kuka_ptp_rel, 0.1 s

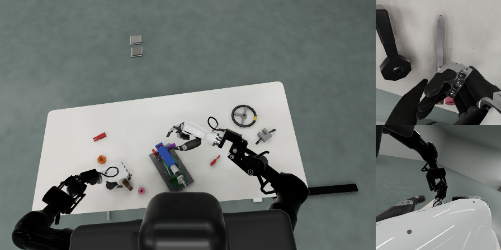R joints 39 -24 41 87 -68 10 21, 362 26 333, -42 91 5, 86 38 35, 41, tips -36 114 223, -29 171 204, -40 120 159, -60 125 150, -80 130 142. L joints -35 56 -14 -80 125 8 -31, 295 270 12, -32 -27 -91, 65 -76 0, 38, tips 36 117 224, 31 172 207, 41 123 159, 61 128 151, 82 135 145. Camera 22 -29 1224, 41 -1 -91, -6 -100 -2

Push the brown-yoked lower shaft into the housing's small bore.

R: GRIP(45.0)
L: PTP_REL {A1 0.04, A2 0.05, A3 0.07, A4 -0.07, A5 0.10, A6 0.13, A7 0.02}
L: GRIP(0.0)
L: SET_thumb({thumb_x 0.1, thumb_y 3.9, thumb_z -1.2})
L: SET_index({index_x 0.5, index_y -3.3, index_z -0.2})
